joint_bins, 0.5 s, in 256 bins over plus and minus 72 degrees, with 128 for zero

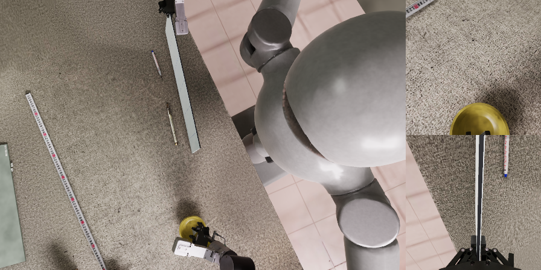R joints -80 40 80 -116 -15 -8 75, 123 -602 154, 18 -18 -97, 95 -24 22, 5. L joints -64 66 90 -112 -76 40 6, 409 174 65, 38 -37 -85, -69 -72 0, 21. Camera 282 -6 996, -7 -14 -99, -89 45 0

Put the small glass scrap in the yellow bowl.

128 128 128 128 128 128 128 0 130 123 130 133 130 125 128 0
